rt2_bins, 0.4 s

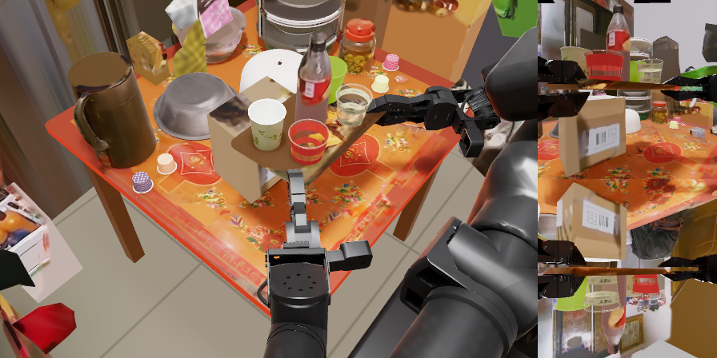R 352 -130 230, 72 69 0, 1 0 100, 11. L 362 124 230, 68 -73 -1, 0 0 -100, 11. Camera 37 586 921, 40 -48 -78, -76 -65 0

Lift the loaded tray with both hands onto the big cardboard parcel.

0 163 129 131 127 130 125 255 165 129 130 127 128 126 255
